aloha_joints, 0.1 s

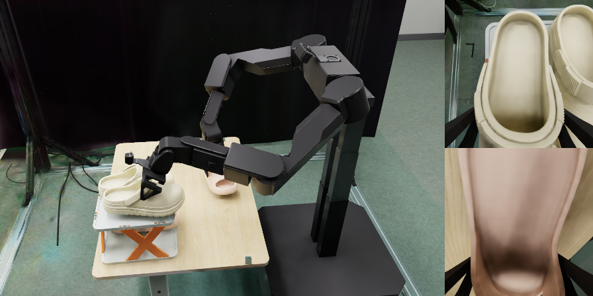R joints -73 19 115 -75 124 -37 -38, 395 -48 56, -11 19 -98, -96 -27 6, 89. L joints 66 -32 -58 64 60 24 -67, 659 287 267, 51 1 -86, 0 -100 -1, 80. Camera 513 1324 1122, -8 -82 -56, -99 10 0
[1.151, -0.557, -1.020, 1.112, 1.050, 0.420, -1.166, 0.80, -1.266, 0.336, 2.001, -1.316, 2.157, -0.638, -0.670, 0.89]

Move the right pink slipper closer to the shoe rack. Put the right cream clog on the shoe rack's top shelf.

[1.174, -0.488, -1.030, 0.935, 1.046, 0.360, -1.123, 0.40, -1.248, 0.320, 2.006, -1.299, 2.168, -0.640, -0.660, 0.49]
